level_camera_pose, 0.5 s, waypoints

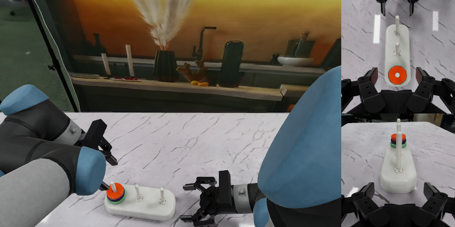R 39 676 289, -90 43 12, 14 -1 99, 85. L -171 558 317, 43 90 -6, -13 0 -99, 66. Camera 727, 0 71 70, 100 0 0
R510669322410543512514499599085 L457640329543590494487500401066

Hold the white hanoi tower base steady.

R498674324 L457655329543590494487500401066
